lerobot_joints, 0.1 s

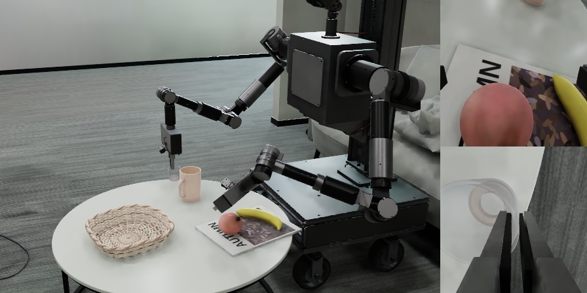R joints 137 -90 -97 -69 5 117 7, 546 -259 68, -1 -1 -100, 1 -100 1, 4. L joints -107 -61 115 -107 -75 75 26, 498 239 131, 8 -78 -62, -87 -35 33, 82. Camera 1035 1678 878, -32 -88 -34, -94 34 0
{"right_j1.pos": 137.5, "right_j2.pos": -90.1, "right_j3.pos": -97.4, "right_j4.pos": -69.3, "right_j5.pos": 5.4, "right_j6.pos": 117.2, "right_j7.pos": 7.1, "right_grip.pos": 5, "left_j1.pos": -107.3, "left_j2.pos": -60.9, "left_j3.pos": 115.4, "left_j4.pos": -107.1, "left_j5.pos": -75.1, "left_j6.pos": 74.9, "left_j7.pos": 26.4, "left_grip.pos": 100}

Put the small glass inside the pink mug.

{"right_j1.pos": 140.2, "right_j2.pos": -90.3, "right_j3.pos": -96.8, "right_j4.pos": -71.8, "right_j5.pos": 5.5, "right_j6.pos": 121.8, "right_j7.pos": 7.1, "right_grip.pos": 0, "left_j1.pos": -107.2, "left_j2.pos": -60.6, "left_j3.pos": 115.5, "left_j4.pos": -107.1, "left_j5.pos": -74.8, "left_j6.pos": 75.0, "left_j7.pos": 26.4, "left_grip.pos": 100}
